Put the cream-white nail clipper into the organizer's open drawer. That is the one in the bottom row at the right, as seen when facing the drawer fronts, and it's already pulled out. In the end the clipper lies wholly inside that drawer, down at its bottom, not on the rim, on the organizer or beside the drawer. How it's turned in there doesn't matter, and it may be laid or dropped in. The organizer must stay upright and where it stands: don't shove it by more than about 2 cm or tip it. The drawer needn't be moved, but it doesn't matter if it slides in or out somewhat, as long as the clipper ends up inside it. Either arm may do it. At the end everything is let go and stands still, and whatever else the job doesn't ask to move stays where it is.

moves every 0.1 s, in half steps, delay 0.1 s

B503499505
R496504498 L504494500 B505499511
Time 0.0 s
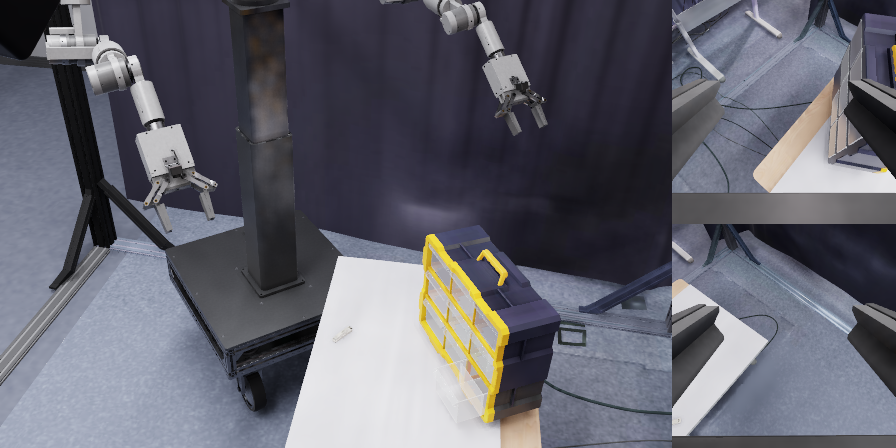C534 R427698546535569437412501452075e357649665 L625707666536566434413498451075e560651792 E500561

R496502498 L504494500 B508499516
L504496500 B509499519
L504496500 B510499521
L503498499 B510498522
B510498523
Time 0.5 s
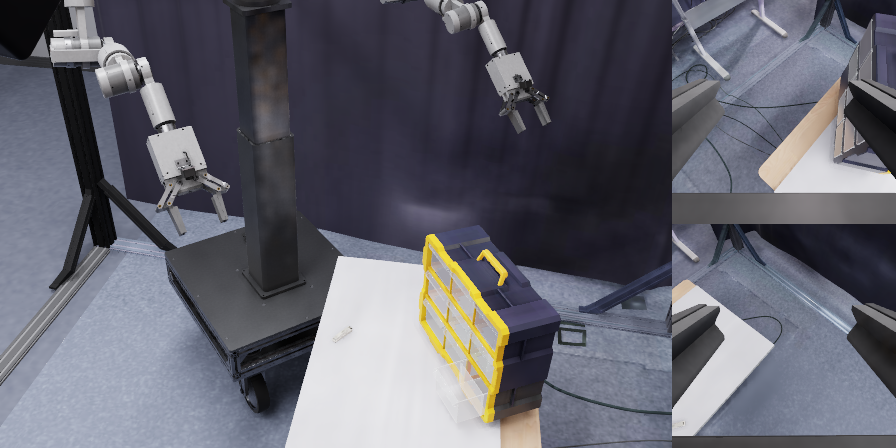C534 R435698544537569438414501449075e361649661 L630707670538566435414498448075e560651794 E500561

B510498523
B510498523
B511498523
B511498522
B511498522
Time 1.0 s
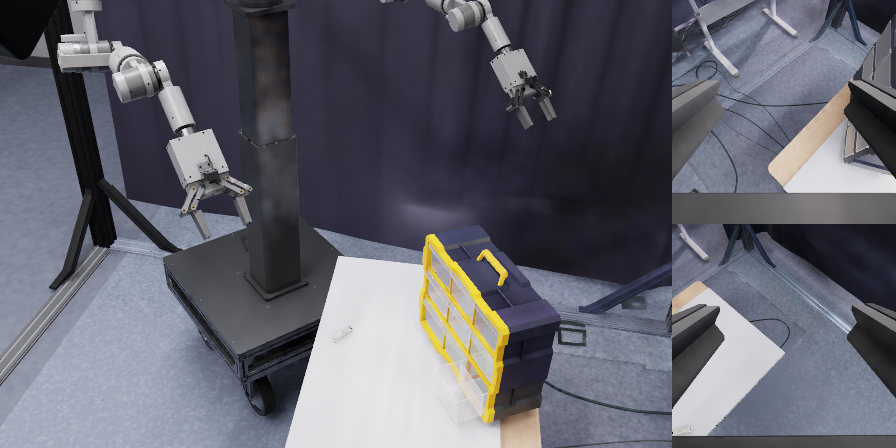C534 R447698541540569440416501445075e368649654 L635707677541566437417498444075e559651797 E500561

B510498522
B510498522
B510498523
B510498523
B510498523
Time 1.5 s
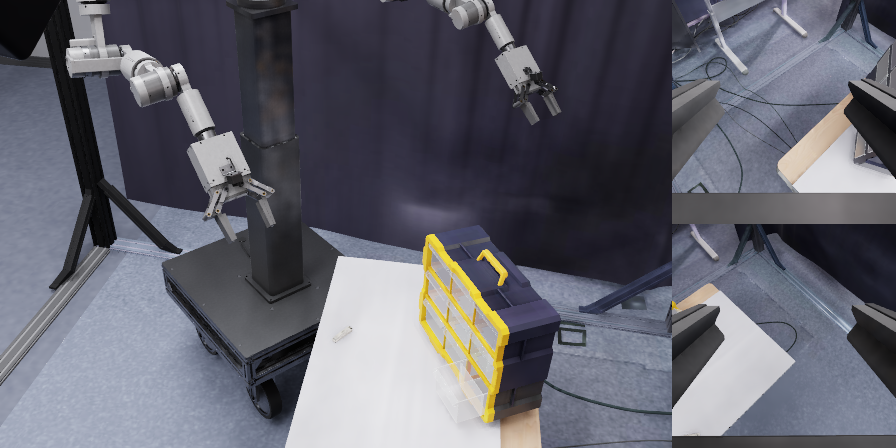C534 R458698539543569442419501441075e374649649 L640707684544566439420498440075e559651800 E500561

B510498523
B510499522
B511499522
B511499522
B511499523
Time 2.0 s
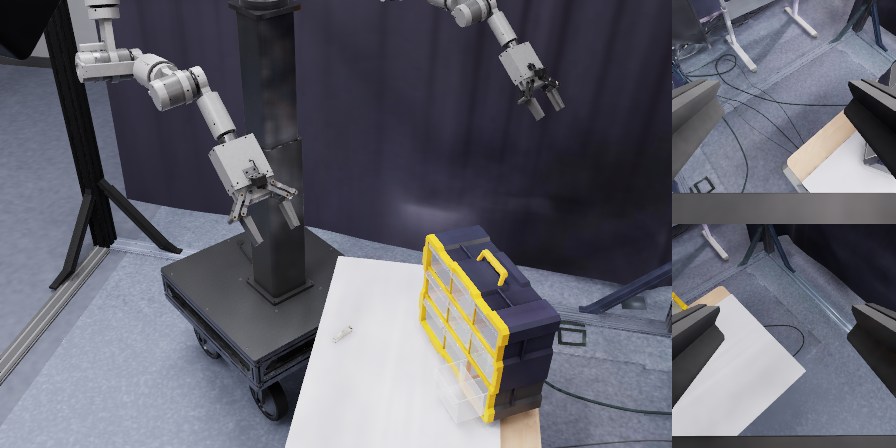C534 R471698538546569444422501437075e381649642 L645707691547566442423498436075e558651803 E500561

B511499523
B510499523
B510499523
B510500522
B511500522
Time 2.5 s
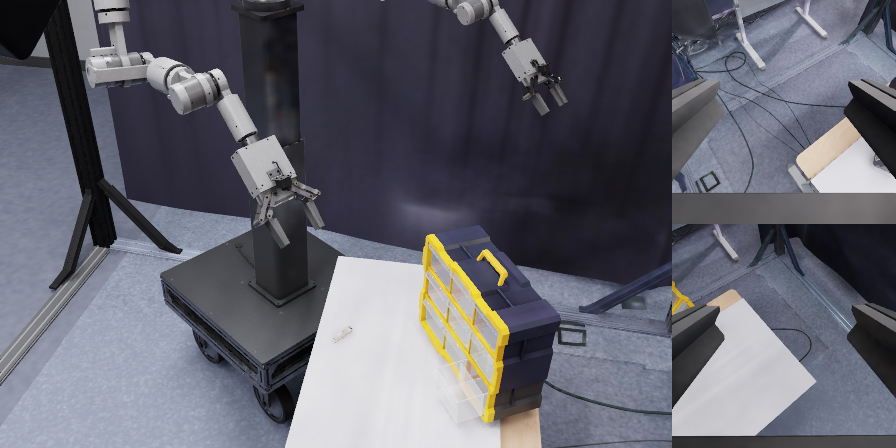C534 R483698536548569447425501434075e388649637 L650707698550566444426498433075e557651806 E500561

B511500523
B511499523
B510499523
B510499523
B510500522
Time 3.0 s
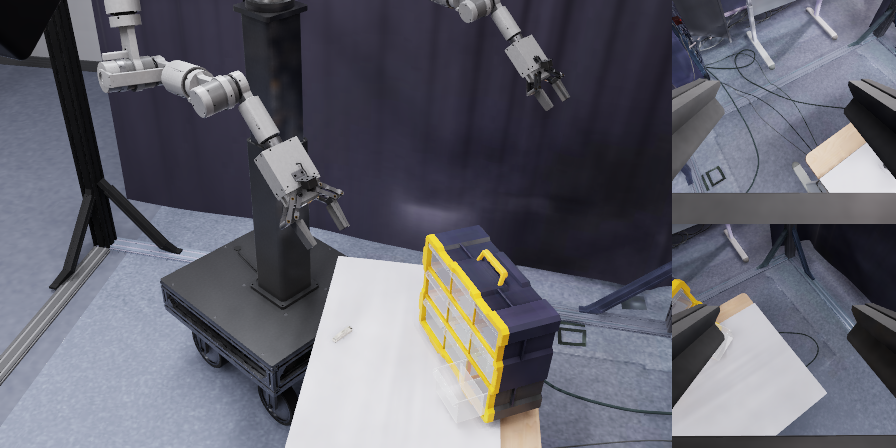C534 R497698536551569450429501429075e397649631 L654707707553566447430498429075e556651809 E500561

B511500522
B511500522
B511500522
B511499523
B511499523
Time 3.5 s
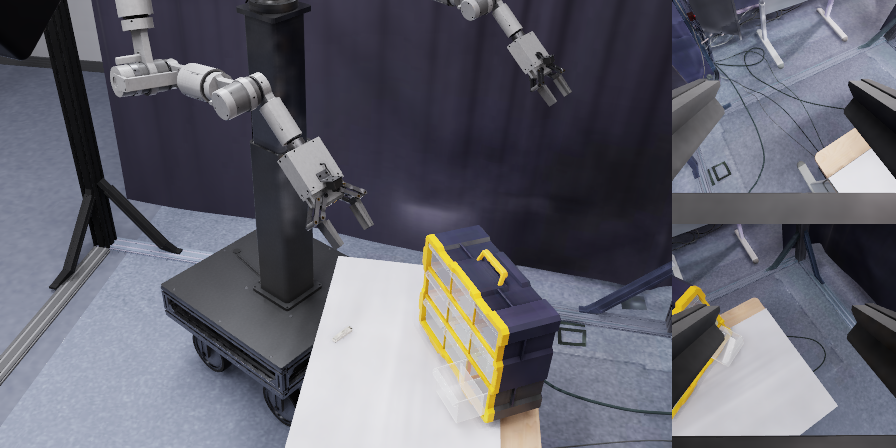C534 R510698536554569452433501426075e405649626 L658707715555566450434498425075e555651812 E500561

B511499523
B510500523
B510500522
B510500522
B511499522
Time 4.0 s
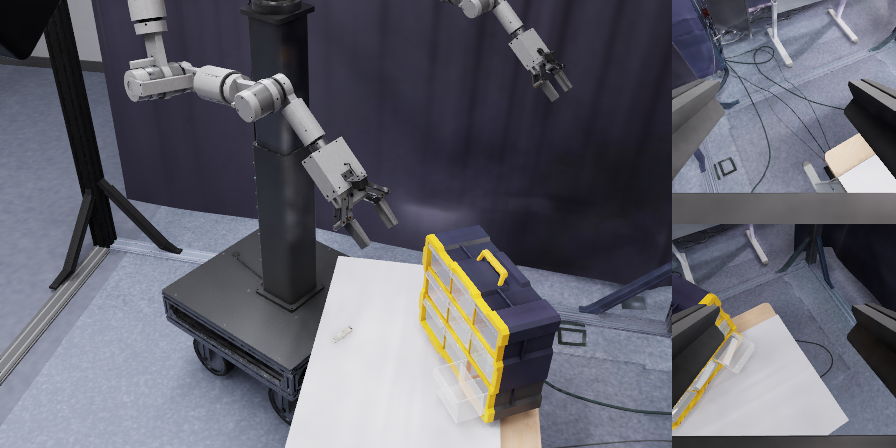C534 R521698537556569455436501423075e412649622 L661707722558566452437498422075e554651814 E500561

B511499523
B511499523
B511499523
B511499522
B511499522
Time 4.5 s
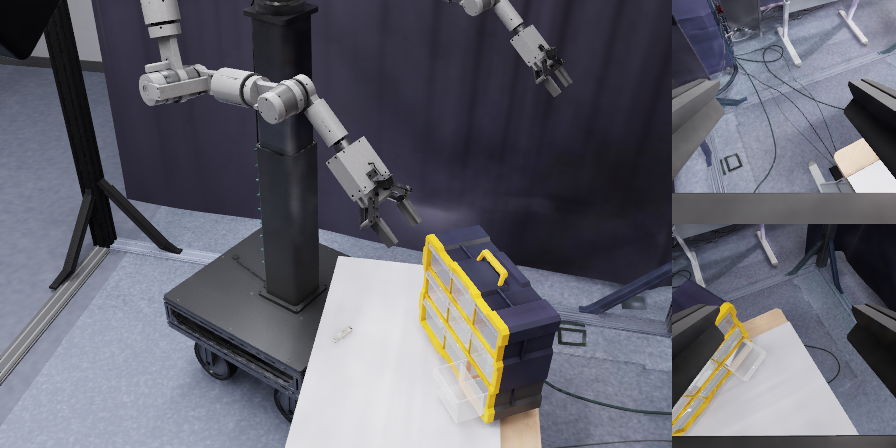C534 R535698539558569458440501420075e421649618 L665707731560566455442498419075e552651817 E500561

B510500522
B510500522
B510500523
B511499523
B511499523
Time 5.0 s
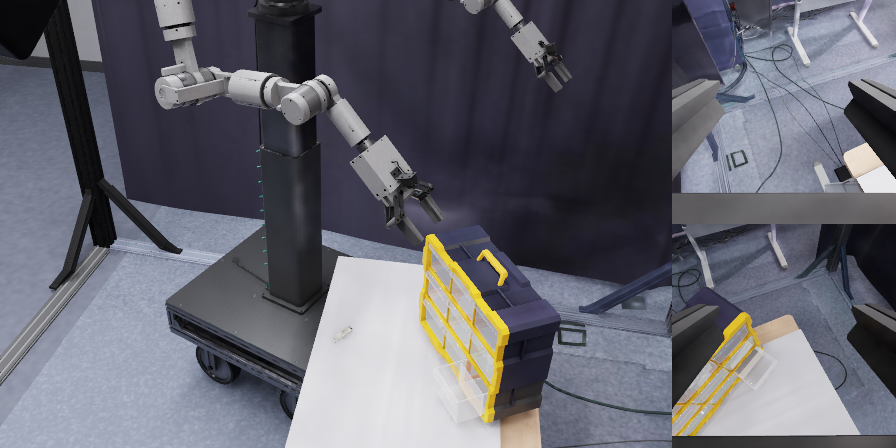C534 R547698541560569461445501417075e430649614 L667707740562566458446498416075e551651820 E500561

B511499523
B511499523
B511499522
B511499522
B510499522
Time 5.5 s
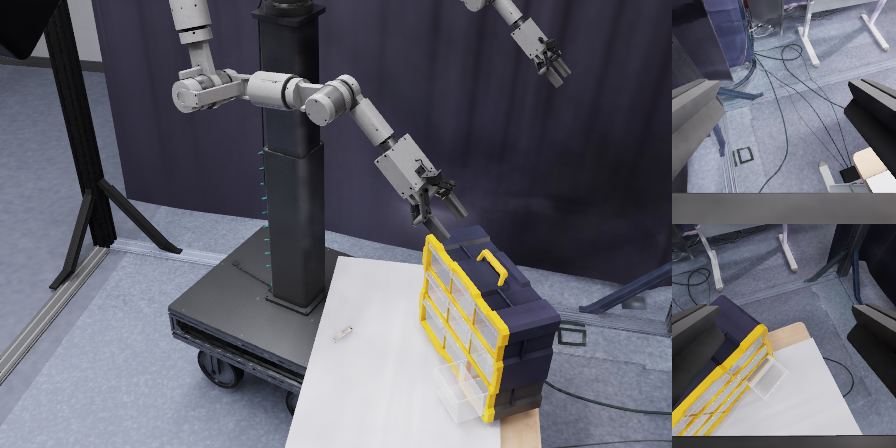C534 R558698544562569464448501414075e438649611 L669707748564566461450498414075e549651823 E500561

B510499523
B510499523
B511499523
B511499523
B511499522
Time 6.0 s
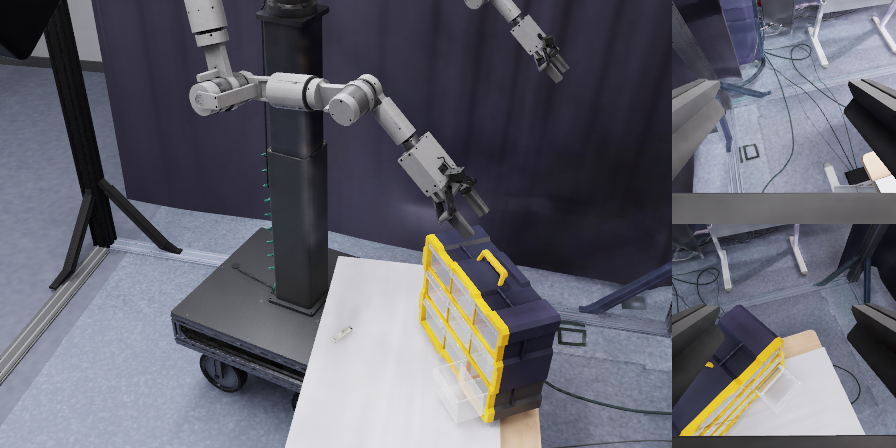C534 R570698547564569467453501412075e447649608 L671707756566566465454498411075e547651825 E500561

B511499522
B511499522
B511499523
B510500523
B510500523
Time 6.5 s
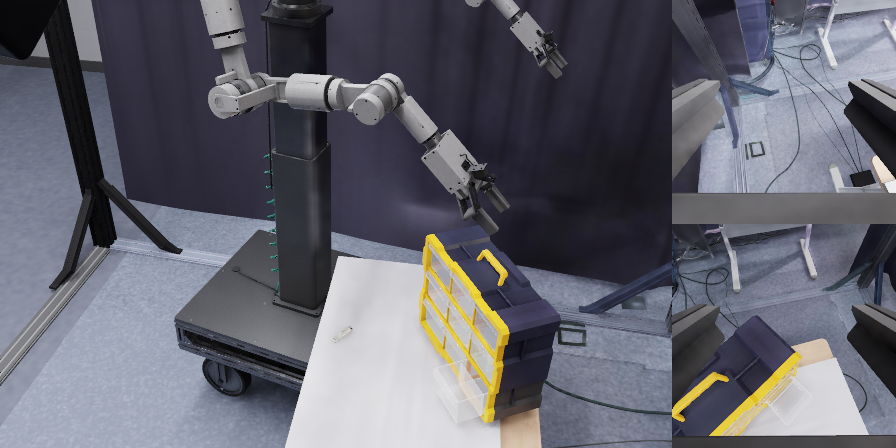C534 R584698551566569470458501409075e457649606 L672707766568566468459498409075e545651828 E500561

B510499522
B508499517
B506499511
B504500506
hold
